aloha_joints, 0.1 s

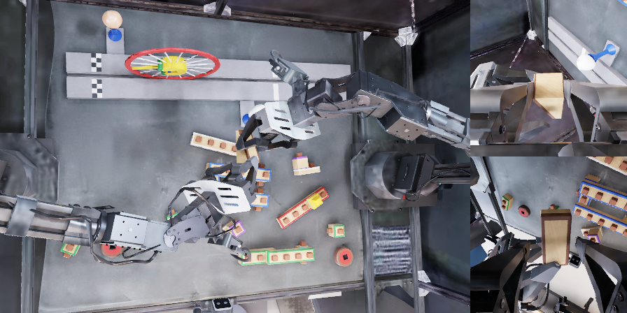R joints -20 2 1 27 64 59, 58 -6 255, -27 49 -83, 0 -86 -51, 50. L joints -16 -2 27 76 45 7, 26 1 246, 50 -75 -44, 1 51 -86, 31. Camera -4 197 870, 7 -27 -96, -2 -96 27
[-0.280, -0.038, 0.465, 1.335, 0.777, 0.129, 0.49, -0.351, 0.031, 0.025, 0.473, 1.118, 1.026, 0.78]

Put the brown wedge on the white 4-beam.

[-0.280, -0.038, 0.465, 1.335, 0.777, 0.130, 0.00, -0.351, 0.047, 0.029, 0.472, 1.115, 1.019, 0.73]
